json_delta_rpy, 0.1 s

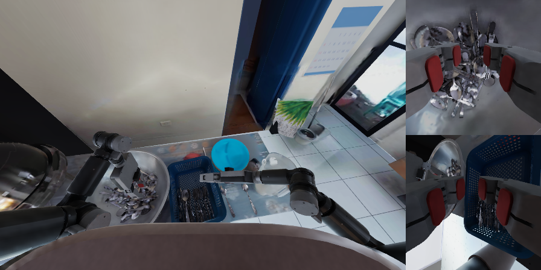R 351 -6 256, 24 73 -64, 19 -69 -70, 31. L 332 358 119, -14 -5 -99, -99 -2 14, 48. Base. Head 0 50. Camera 78 0 936, 63 0 -77, 0 -100 0

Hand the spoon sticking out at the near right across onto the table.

{"right": {"grip": 0.34}, "left": {"position": {"x": 2.1, "y": 0.0, "z": -1.5}, "rotation": {"roll": 0.2, "pitch": -0.3, "yaw": 0.0}, "grip": 0.43}}
